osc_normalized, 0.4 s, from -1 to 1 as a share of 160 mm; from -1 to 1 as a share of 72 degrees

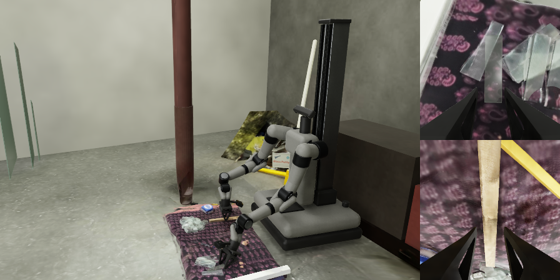R 391 -182 21, 1 -1 -100, 8 100 0, 42. L 532 257 13, 52 19 -83, 33 -94 -1, 41. Camera 967 1696 1116, -24 -93 -29, -97 25 0

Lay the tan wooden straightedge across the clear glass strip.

[0.004, -0.006, -0.003, -0.001, -0.003, 0.005, 0.94, 0.010, 0.001, 0.006, 0.002, -0.006, 0.000, 0.75]
